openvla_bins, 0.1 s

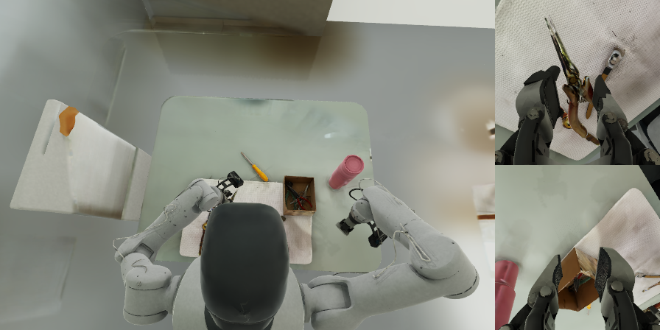R 386 245 1142, -8 51 86, -77 51 -38, 38. L -75 159 1250, 34 21 91, 65 65 -40, 33. Camera 1336, 0 -35 -94

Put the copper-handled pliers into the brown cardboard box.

128 128 128 128 128 128 80 149 124 127 128 131 129 0
